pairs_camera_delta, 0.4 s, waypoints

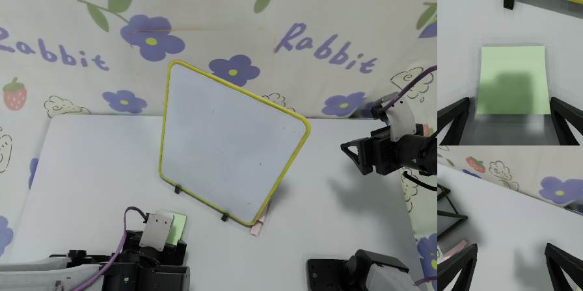R 296 -8 540, -31 -18 93, 91 -33 24, 74. L -140 233 644, 9 -9 99, 98 21 -7, 88. Camera 710, -1 -38 -93

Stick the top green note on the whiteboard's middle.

R: position x=-49 y=+9 z=+35 rotation rx=+12.3 ry=-14.2 rz=-15.2 grip=-9 | L: position x=+3 y=+1 z=+1 rotation rx=+0.0 ry=+0.9 rz=-0.4 grip=-8
